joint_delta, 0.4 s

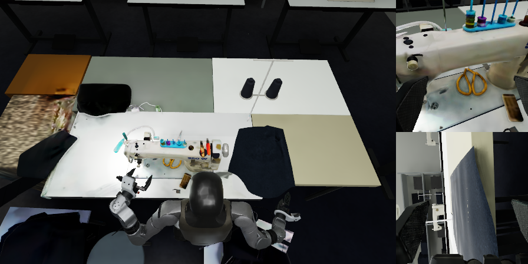R joints 19 -21 -56 35 101 43 27, 119 -443 30, 87 -44 -20, -21 4 -98, 82. L joints 19 42 93 -41 -47 73 -72, 161 284 260, 90 -35 -27, -35 -93 3, 82. Camera -112 42 1145, 49 0 -87, 2 -100 2

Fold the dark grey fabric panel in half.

R498508504535541486473500
